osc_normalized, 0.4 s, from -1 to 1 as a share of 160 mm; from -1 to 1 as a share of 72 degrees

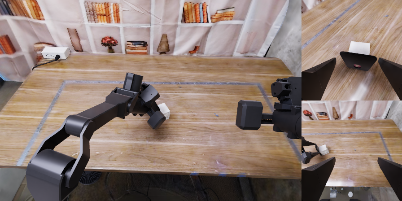R 350 -251 291, 78 0 -63, -1 -100 -2, 86. L 529 21 77, 50 -52 -69, -78 -61 -10, 86. Camera 50 28 644, 68 1 -73, 2 -100 0

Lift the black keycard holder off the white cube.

[0.000, 0.000, 0.000, 0.000, 0.000, 0.000, -1.00, 0.018, -0.023, -0.035, 0.000, 0.000, 0.000, -1.00]
